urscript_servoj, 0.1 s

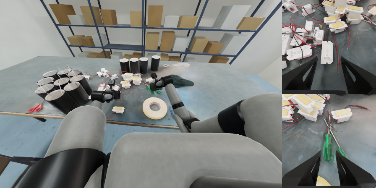R joints -9 1 -17 -108 1 74 -7, 611 -46 61, 59 25 -77, 38 -92 -1, 41. L joints 14 28 14 -135 28 67 -2, 528 271 64, 73 -9 -68, -11 -99 1, 67. Torso joints 706. Base. Camera 64 61 547, 69 0 -72, 0 -100 1
servoj([-0.1515, 0.0211, -0.2912, -1.8858, 0.0164, 1.2982, -0.1239]) # right
rq_move(140) # right
servoj([0.2398, 0.4866, 0.2385, -2.3572, 0.4965, 1.1777, -0.0344]) # left
rq_move(66) # left
set_torso([0.706])
set_base([0.000, 0.000, 0.0000])

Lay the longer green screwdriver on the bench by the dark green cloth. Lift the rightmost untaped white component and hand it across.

servoj([-0.1698, 0.0197, -0.3022, -1.8499, 0.0734, 1.2711, -0.0774]) # right
rq_move(137) # right
servoj([0.2473, 0.4979, 0.2455, -2.3537, 0.4961, 1.1573, -0.0445]) # left
rq_move(62) # left
set_base([0.000, 0.000, -0.0003])
